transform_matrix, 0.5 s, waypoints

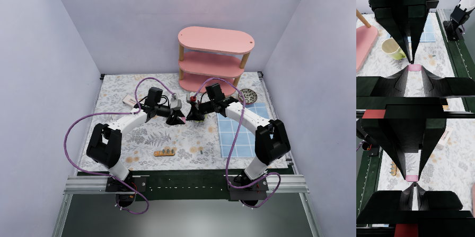R 300 -13 157, -1 89 -46, 100 -1 -4, 7. L 292 12 157, -5 -94 -33, -100 5 0, 36. Camera -177 29 949, 51 1 -86, 0 -100 -1
right matrix: 0.035 0.999 -0.011 0.300 0.459 -0.006 0.888 -0.013 0.888 -0.036 -0.459 0.157; gripper: 0.007
left matrix: -0.013 -0.999 -0.045 0.292 -0.335 0.047 -0.941 0.012 0.942 0.003 -0.335 0.157; gripper: 0.036

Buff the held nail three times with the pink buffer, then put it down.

right matrix: 0.025 1.000 -0.010 0.300 0.452 -0.003 0.892 -0.012 0.892 -0.027 -0.451 0.160; gripper: 0.002
left matrix: 0.039 -0.997 0.064 0.312 -0.351 -0.074 -0.933 0.012 0.936 0.014 -0.353 0.159; gripper: 0.026
